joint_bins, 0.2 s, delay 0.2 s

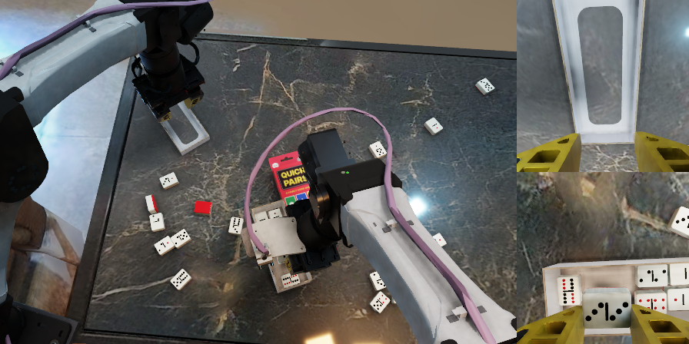R joints 32 104 70 -58 -22 -91, 234 -92 70, -22 31 -93, 84 54 -2, 29. L joints -18 135 120 -76 0 -67, 431 167 70, -1 0 -100, 76 -65 -1, 35. Camera 96 -82 729, 36 10 -93, 28 -96 0

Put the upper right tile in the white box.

126 131 123 135 126 121 67 128 129 120 139 128 127 202
